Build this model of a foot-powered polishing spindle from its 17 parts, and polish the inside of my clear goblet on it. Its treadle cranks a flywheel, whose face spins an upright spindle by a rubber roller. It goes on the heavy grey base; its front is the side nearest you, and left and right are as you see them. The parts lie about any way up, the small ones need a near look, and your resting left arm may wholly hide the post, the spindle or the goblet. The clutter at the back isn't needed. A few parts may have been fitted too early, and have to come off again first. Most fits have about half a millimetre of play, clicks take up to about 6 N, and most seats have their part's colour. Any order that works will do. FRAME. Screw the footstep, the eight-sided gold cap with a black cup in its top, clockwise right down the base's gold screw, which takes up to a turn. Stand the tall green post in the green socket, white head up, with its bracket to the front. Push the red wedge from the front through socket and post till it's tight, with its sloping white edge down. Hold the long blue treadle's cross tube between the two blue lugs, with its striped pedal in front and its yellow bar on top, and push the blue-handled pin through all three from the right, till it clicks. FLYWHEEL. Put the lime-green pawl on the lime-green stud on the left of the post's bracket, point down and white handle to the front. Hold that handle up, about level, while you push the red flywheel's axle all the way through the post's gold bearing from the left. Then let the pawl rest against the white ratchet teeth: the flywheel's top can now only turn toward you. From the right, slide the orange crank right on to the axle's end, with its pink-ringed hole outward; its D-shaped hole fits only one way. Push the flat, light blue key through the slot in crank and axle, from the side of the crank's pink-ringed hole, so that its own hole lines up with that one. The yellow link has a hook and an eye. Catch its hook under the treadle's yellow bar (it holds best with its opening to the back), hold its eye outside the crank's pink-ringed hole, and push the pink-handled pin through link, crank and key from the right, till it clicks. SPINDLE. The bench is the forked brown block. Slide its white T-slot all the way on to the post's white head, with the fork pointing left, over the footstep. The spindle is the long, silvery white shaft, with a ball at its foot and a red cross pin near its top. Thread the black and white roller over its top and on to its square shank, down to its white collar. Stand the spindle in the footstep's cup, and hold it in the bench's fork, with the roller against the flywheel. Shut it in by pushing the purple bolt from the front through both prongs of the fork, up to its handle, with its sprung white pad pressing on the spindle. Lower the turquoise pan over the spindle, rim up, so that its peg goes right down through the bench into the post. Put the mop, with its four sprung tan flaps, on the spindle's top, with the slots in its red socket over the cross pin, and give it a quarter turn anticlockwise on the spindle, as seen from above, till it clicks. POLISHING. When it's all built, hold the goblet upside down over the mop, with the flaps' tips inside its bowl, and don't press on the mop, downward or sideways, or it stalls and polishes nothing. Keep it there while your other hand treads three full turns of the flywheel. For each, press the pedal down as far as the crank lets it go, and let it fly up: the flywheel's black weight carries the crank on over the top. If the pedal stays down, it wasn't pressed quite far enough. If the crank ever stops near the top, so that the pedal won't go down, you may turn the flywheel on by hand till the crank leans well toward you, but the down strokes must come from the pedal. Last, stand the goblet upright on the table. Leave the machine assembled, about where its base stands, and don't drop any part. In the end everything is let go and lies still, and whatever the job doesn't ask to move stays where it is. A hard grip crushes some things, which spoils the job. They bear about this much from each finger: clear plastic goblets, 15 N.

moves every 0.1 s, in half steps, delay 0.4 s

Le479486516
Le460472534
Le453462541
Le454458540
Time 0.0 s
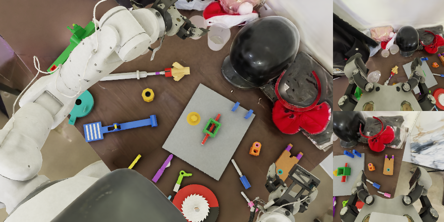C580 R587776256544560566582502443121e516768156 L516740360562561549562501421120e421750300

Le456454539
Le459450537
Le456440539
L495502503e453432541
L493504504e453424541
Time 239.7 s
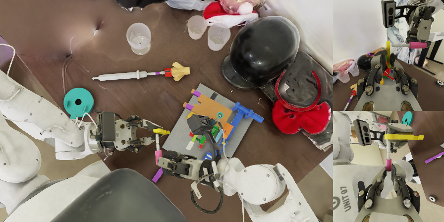C580 R494737263416550520552585508012e578685180 L497743281596472507509504400007e381716312

R501500504
hold
hold
hold
hold
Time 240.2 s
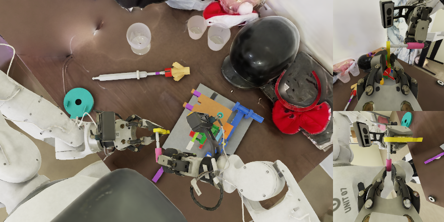C580 R494737264416550520552585508012e578685182 L497743281596472507509505400007e381716312

R498500508
R499500513
R498500511
R498500508
R498500508
R501500504
R500502500
hold
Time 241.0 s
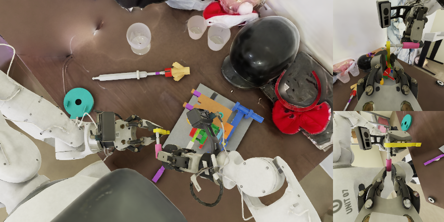C580 R494737267416550521552585508012e578685184 L497743281596472507509504400007e381716312

hold
L500500500500500500514
L500500500500500500511
L500500500500500500507
hold
hold
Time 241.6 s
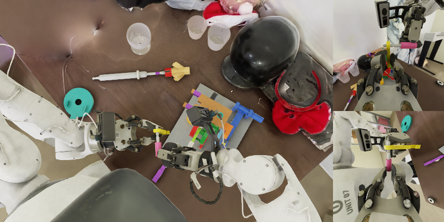C580 R494737268416550521552585508012e578685185 L497743281596472507509504400008e381716312

hold
hold
hold
hold
hold
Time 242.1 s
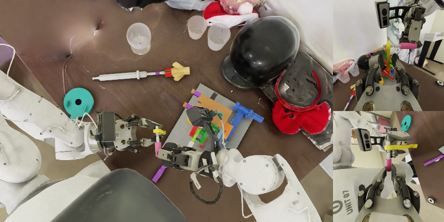C580 R494737268416550521552585508012e578685185 L497743281596472507509504400017e381716312

hold
hold
hold
hold
hold
hold
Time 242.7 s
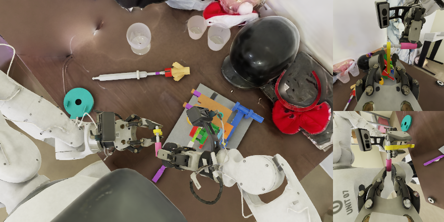C580 R494737267416550521552585508012e578684184 L497743281596472507509504400017e381716312

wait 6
R516480494508496487490 L474508498
R533462488517492472490 L450516497
R542448491521492467490 L449534522507500507500
R543450493521490467490 L461540545515502512500
R528468498513494480490 L479524538512502507500
R523474502511496483490 L499528539513500508500
R531476499511492481490 L512540547518500512500
R533470500514492478490 L514544553522500514500
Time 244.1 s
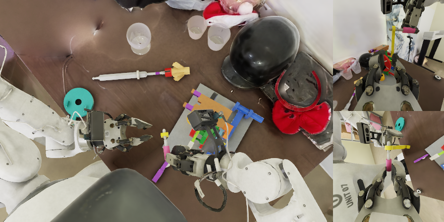C580 R501731265425563521566572519012e577678180 L489747283596473505507507401017e378712311

R534472501514492478490 L517550544517498515500
R533472500514490478490 L522558536515498516500
R534474501513492480490 L524558529514498514500
R535478503514492478490 L525558527513498516500
R535480503514490478490 L524564522511498517500
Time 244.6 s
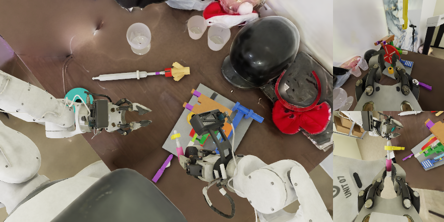C580 R508725264436573523576557531012e575673175 L490756293598483501505521402017e377709311

R533480502514492481490 L522562519510498515500
R540484502518490476490 L512536511506498508500
R548486500519486471490 L503510505
R548492500521486470490
R547498502522486471490
